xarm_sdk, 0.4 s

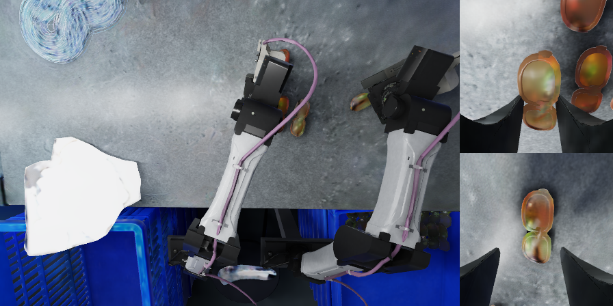R 480 -322 63, 23 -37 -90, -87 -50 -1, 66. L 457 -23 55, 25 -6 -97, -18 -98 1, 34. Camera 449 5 761, -17 7 -98, -1 -100 -7
right.set_servo_cartesian([480.0, -322.2, 63.4, -179.1, -25.8, -60.5])
right.set_gripper_position(646)
left.set_servo_cartesian([457.5, -22.6, 54.7, 179.4, -15.0, -9.9])
left.set_gripper_position(336)

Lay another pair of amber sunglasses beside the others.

right.set_servo_cartesian([476.1, -328.1, 14.4, -180.8, -24.1, -59.0])
right.set_gripper_position(644)
left.set_servo_cartesian([450.2, -28.0, 21.9, 179.7, -13.4, -10.1])
left.set_gripper_position(0)
